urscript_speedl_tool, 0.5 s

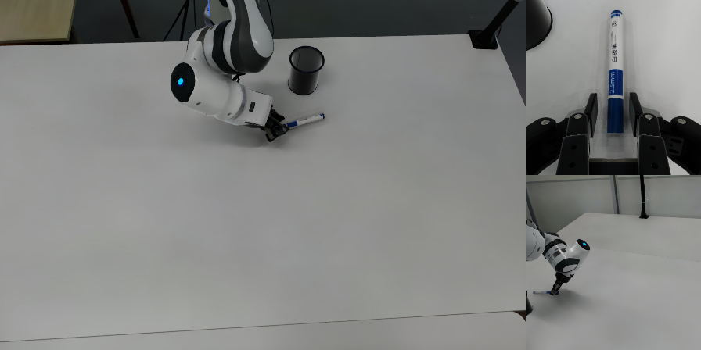R 70 834 535, 60 77 23, 35 1 -94, 33. Camera 858, 2 91 42, 100 -2 0

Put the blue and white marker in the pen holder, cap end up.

speedl(in_tool([-0.008, 0.000, 0.010, 0.01, -0.01, 0.00]), a=5)
rq_move(255)
